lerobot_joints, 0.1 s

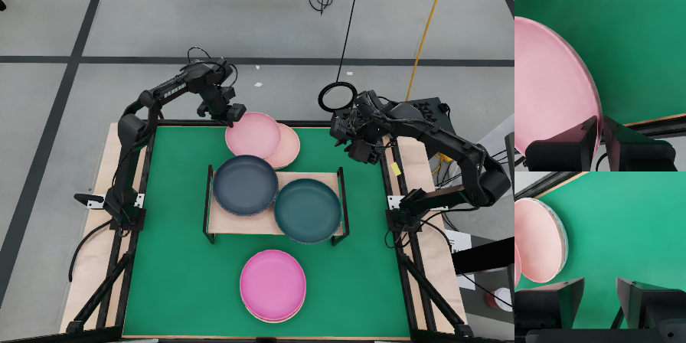R joints -52 78 59 -52 -15 -123, 206 -248 146, 11 40 -91, -26 -87 -42, 35. L joints 53 128 112 -69 26 -11, 313 129 102, -21 -39 -90, 41 80 -44, 5. Camera -276 28 1013, 41 0 -91, 1 -100 0
{"right_j1.pos": -51.7, "right_j2.pos": 77.5, "right_j3.pos": 59.0, "right_j4.pos": -51.7, "right_j5.pos": -14.5, "right_j6.pos": -123.0, "right_grip.pos": 43, "left_j1.pos": 53.1, "left_j2.pos": 128.1, "left_j3.pos": 111.9, "left_j4.pos": -69.0, "left_j5.pos": 25.7, "left_j6.pos": -10.8, "left_grip.pos": 6}

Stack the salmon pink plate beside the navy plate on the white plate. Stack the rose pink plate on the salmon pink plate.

{"right_j1.pos": -56.7, "right_j2.pos": 64.4, "right_j3.pos": 49.8, "right_j4.pos": -56.9, "right_j5.pos": -16.0, "right_j6.pos": -127.9, "right_grip.pos": 45, "left_j1.pos": 46.6, "left_j2.pos": 127.9, "left_j3.pos": 108.0, "left_j4.pos": -57.4, "left_j5.pos": 23.4, "left_j6.pos": -28.8, "left_grip.pos": 0}
